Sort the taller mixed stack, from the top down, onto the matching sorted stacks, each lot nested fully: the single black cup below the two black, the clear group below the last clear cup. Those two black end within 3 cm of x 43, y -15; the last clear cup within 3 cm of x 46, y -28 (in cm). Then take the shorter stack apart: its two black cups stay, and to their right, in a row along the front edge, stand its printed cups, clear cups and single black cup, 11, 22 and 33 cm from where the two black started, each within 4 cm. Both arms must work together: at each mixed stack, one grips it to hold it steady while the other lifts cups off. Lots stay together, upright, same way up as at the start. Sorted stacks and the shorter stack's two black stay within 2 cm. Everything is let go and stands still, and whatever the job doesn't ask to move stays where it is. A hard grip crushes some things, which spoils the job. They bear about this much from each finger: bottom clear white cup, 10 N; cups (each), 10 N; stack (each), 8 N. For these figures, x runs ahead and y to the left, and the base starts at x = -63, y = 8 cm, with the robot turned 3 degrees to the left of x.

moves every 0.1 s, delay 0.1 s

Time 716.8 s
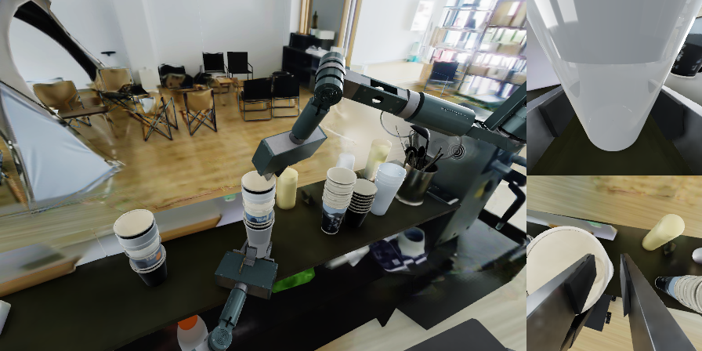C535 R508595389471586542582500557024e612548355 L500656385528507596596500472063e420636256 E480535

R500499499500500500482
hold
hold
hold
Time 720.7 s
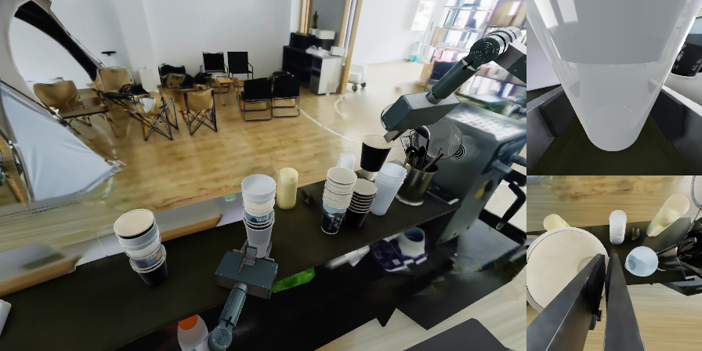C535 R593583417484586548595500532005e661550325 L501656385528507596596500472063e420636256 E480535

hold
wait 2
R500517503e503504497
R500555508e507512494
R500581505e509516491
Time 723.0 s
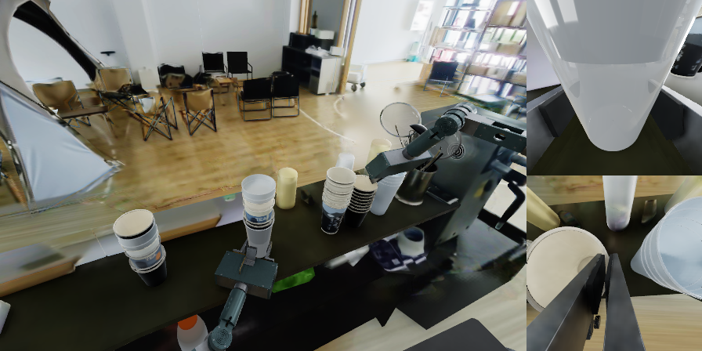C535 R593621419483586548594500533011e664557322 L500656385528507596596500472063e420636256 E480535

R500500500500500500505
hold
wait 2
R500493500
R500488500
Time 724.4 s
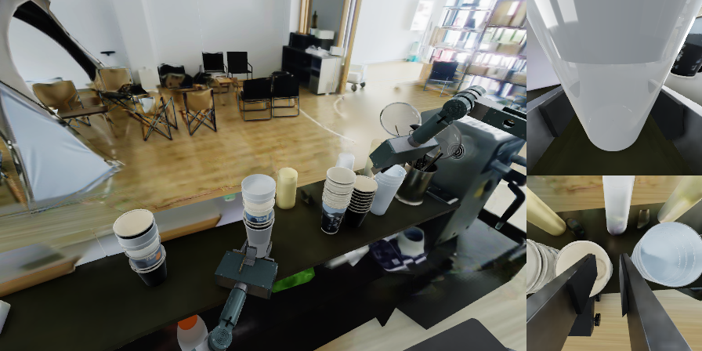C535 R593611419484587547594500533022e664555322 L500656385528507596596500472063e420636256 E480535

R500486500
R500488500
R500494501
hold
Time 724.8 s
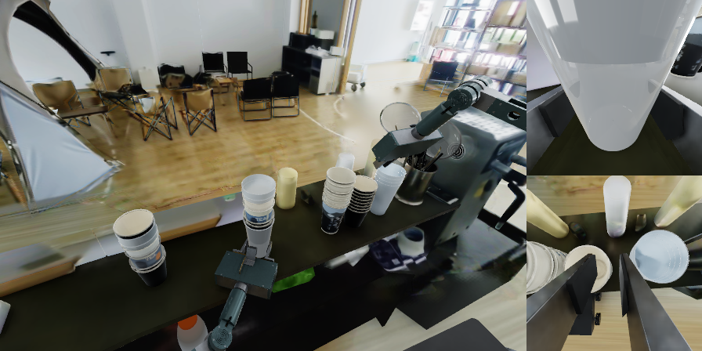C535 R594606419484586548595500533022e663554322 L500656385528507596596500472063e420636256 E480535

hold
hold
R492498500500499501500e498499503
R472494499500497501500e489498513
R446490496500495501500e477495526
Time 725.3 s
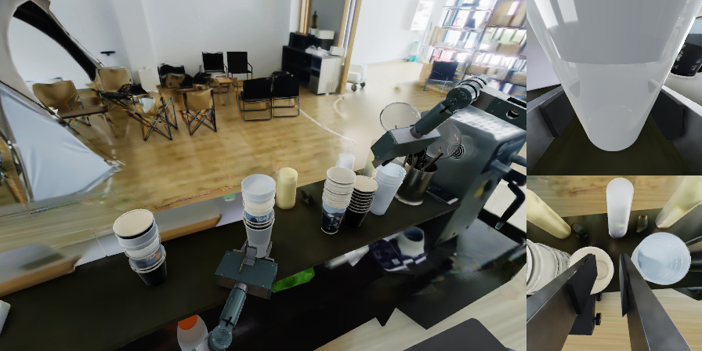C535 R591605419483586547594500534022e661554325 L500656385528507596596500472063e420636256 E480535

R423485491500493501500e465492536
R408482483499492501500e454490541
R398479473500491501500e445487542
R400479466501491500500e441485537
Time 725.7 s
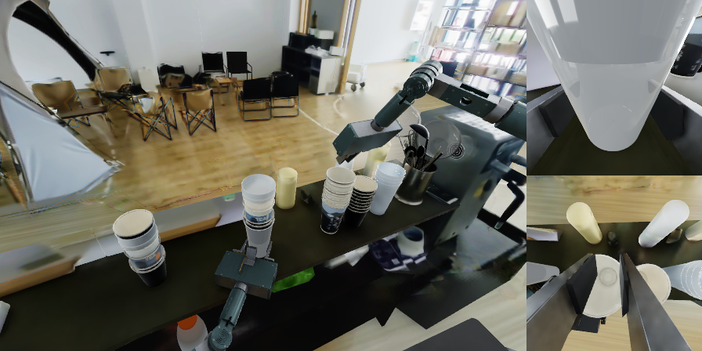C535 R557599414477587544591503542022e646550339 L500656385528507596596500472062e420636256 E480535

R404480459501490499500e437483532
R414483455501491499500e439484525
R431486457501493499500e447486517
R450491466501494499500e460489510
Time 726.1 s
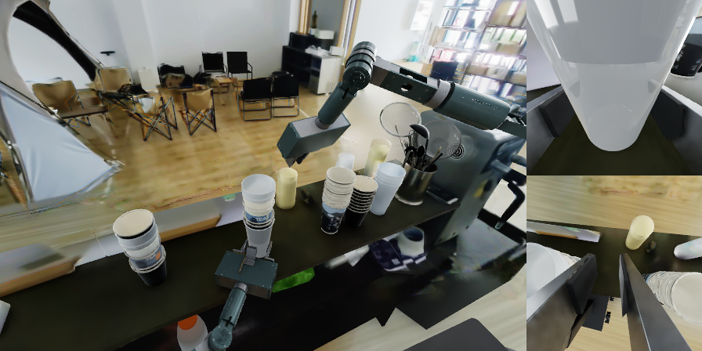C535 R519591397473586542585501553022e623544352 L500656385528507596596500472062e420636256 E480535

R470495478500497500500e475493505
R489497491e491497502
R498499499
hold
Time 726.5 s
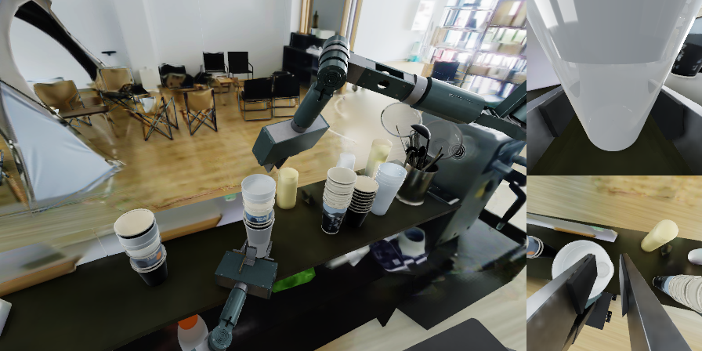C535 R508589389471586541582501557022e613542354 L500656385528507596596500472062e420636256 E480535

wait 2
R500510499e500504501
R499530498e502512502
R499534497e501513502
R501518498e500506501
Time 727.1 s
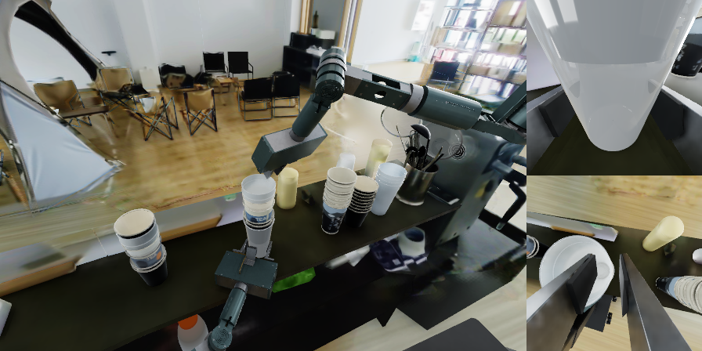C535 R508596389471586542583501556022e613544355 L500656385528507596596500472062e420636256 E480535

R501504499
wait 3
R499498501
R499497503
R500497502501499500484
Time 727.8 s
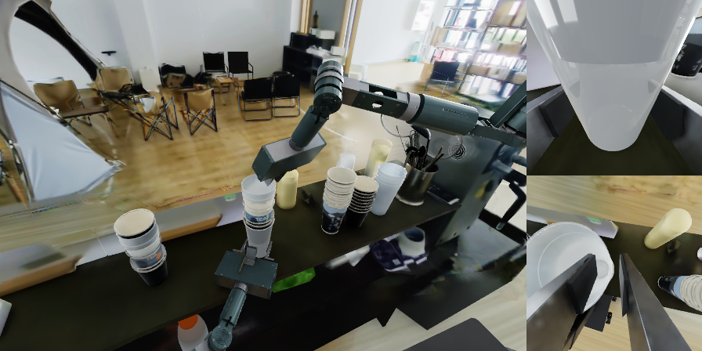C535 R508599389471586541583501556022e613545355 L500656385528507596596500472062e420636256 E480535

R500499500501499499484
hold
hold
hold
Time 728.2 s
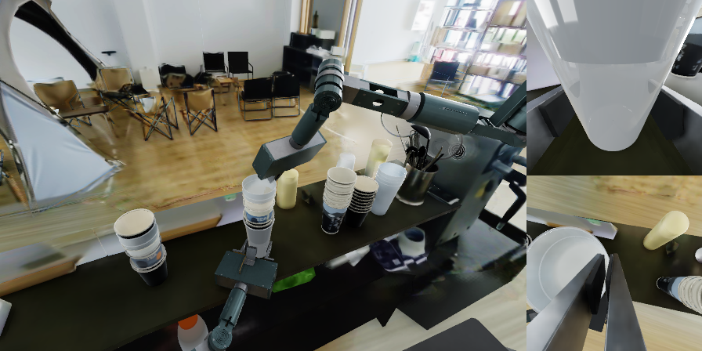C535 R508598389471586542582500557005e613545355 L500656385528507596596500472062e420636256 E480535

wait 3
R500494500
R500488500
R500485501
R500485500
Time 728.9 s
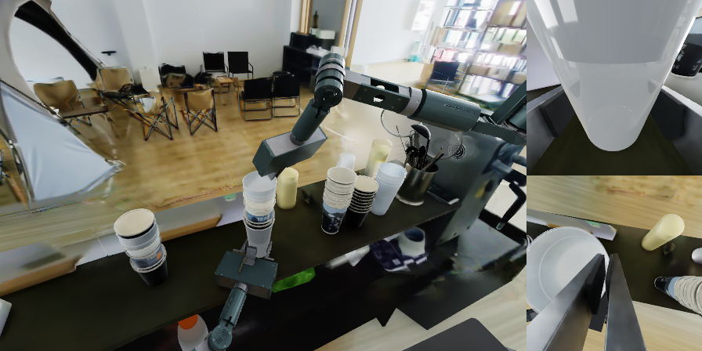C535 R508595390472586542582499557005e613544355 L500656385528507596596500472062e420636256 E480535

R500485500
R499488500
R499494500
hold
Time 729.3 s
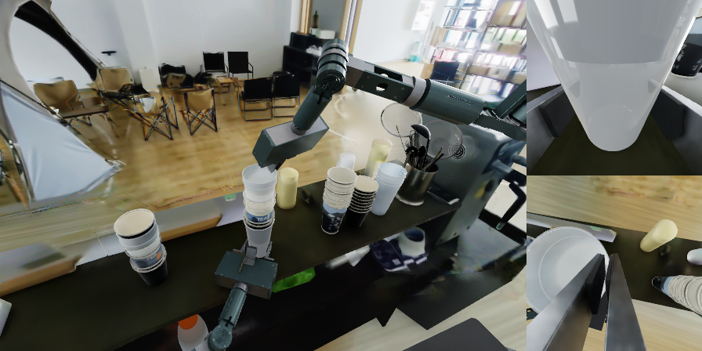C535 R508590390472586542583499556005e613542354 L500656385528507596596500472062e420636256 E480535

hold
hold
R500471503e496488498
R501418502500501500500e488465492
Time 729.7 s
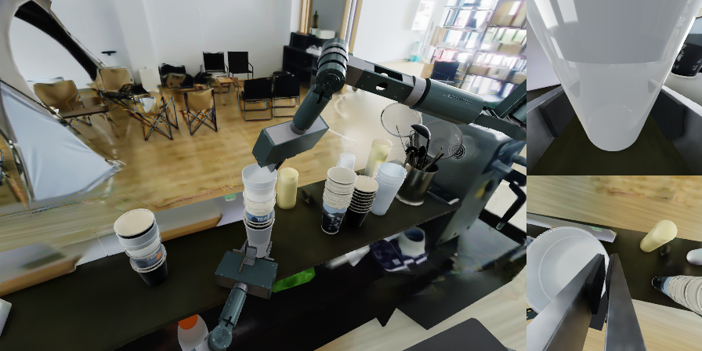C535 R508588390472586542583499556005e612540354 L500656385528507596596500472062e420636256 E480535

R500408497e486461490
R499454497e494480494
R499490500
hold
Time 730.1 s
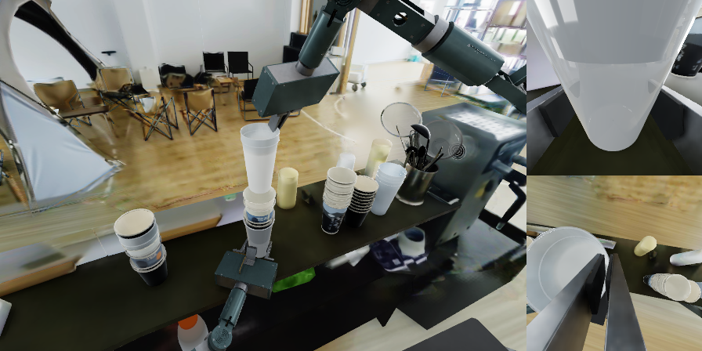C535 R509562389472586543583499556005e608529351 L500656385528507596596500472062e420636256 E480535

hold
hold
R510499509500503501500e507501499
R538498532501511501500e523503496
R577497558501522500500e541505491
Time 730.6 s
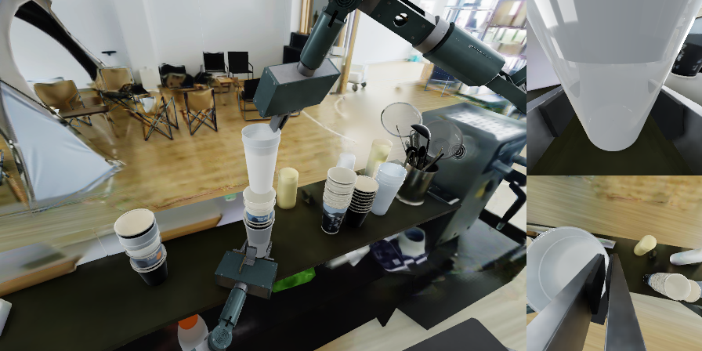C535 R512562392473586544585500553005e611530351 L500656385528507596596500472062e420636256 E480535

R614498572501532501500e557508485
R639502568501537501500e565511477
R656508554500538501500e566514471
R660513535499538501500e563517466
